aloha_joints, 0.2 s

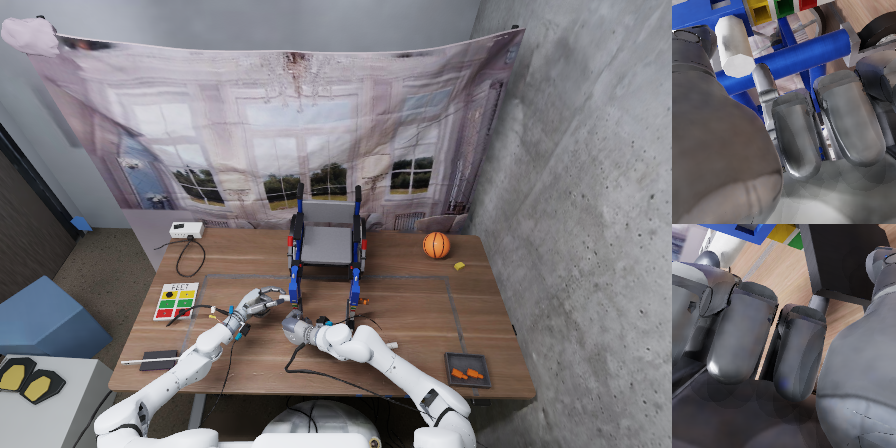R joints -31 -31 -48 -122 -124 51 11, 496 79 118, 88 -1 -48, -1 -100 0, 34, tips -56 -135 235, -53 -179 235, -25 -138 135, -4 -141 131, 14 -147 123. L joints 37 62 58 -89 -61 -25 -8, 549 139 171, 0 -100 -1, 89 0 -46, 34, tips -62 141 220, -62 187 222, -30 148 124, -9 149 120, 11 155 112. Camera -74 -9 1244, 67 -3 -74, -1 -100 3
[0.638, 1.081, 1.013, -1.552, -1.070, -0.428, -0.133, 0.36, -0.062, 0.141, 0.220, -0.062, 0.187, 0.222, -0.030, 0.148, 0.124, -0.009, 0.149, 0.120, 0.011, 0.155, 0.112, -0.545, -0.537, -0.829, -2.122, -2.165, 0.886, 0.191, 0.36, -0.056, -0.135, 0.235, -0.053, -0.179, 0.235, -0.025, -0.138, 0.135, -0.004, -0.141, 0.131, 0.014, -0.147, 0.123]

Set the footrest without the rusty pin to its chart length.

[0.636, 1.077, 1.015, -1.561, -1.064, -0.422, -0.121, 0.00, -0.058, 0.150, 0.218, -0.059, 0.178, 0.220, -0.030, 0.148, 0.123, -0.009, 0.149, 0.120, 0.011, 0.155, 0.112, -0.537, -0.536, -0.834, -2.105, -2.172, 0.877, 0.179, 0.00, -0.049, -0.148, 0.230, -0.047, -0.162, 0.229, -0.025, -0.138, 0.135, -0.004, -0.141, 0.131, 0.014, -0.147, 0.123]
